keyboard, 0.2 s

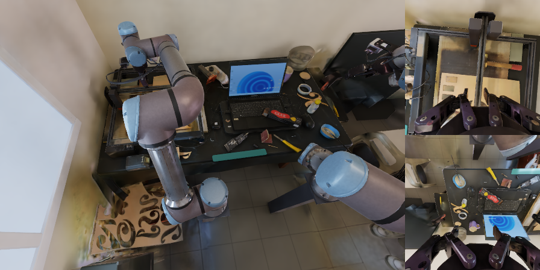R 668 538 609, -7 88 47, -99 -2 -11, 88. L -313 730 759, 0 100 0, -20 0 98, 44. Camera 952, 1 87 50, 100 -1 0

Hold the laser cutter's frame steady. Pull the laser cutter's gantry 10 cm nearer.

L> w1 x1
